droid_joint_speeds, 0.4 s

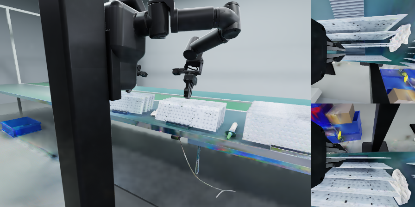R joints -98 -66 116 -134 -27 64 70, 251 -268 162, -41 1 -91, 91 -3 -41, 20. L joints -93 54 -113 -109 26 55 -78, 330 254 142, -48 -4 -87, -87 -7 49, 10. Camera -649 -621 321, 83 52 -21, 54 -84 0

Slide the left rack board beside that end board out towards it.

[-0.04, -0.02, 0.00, -0.03, 0.01, 0.01, 0.04, 0.81, 0.00, -0.09, -0.02, 0.18, -0.01, -0.09, -0.10, 0.91]
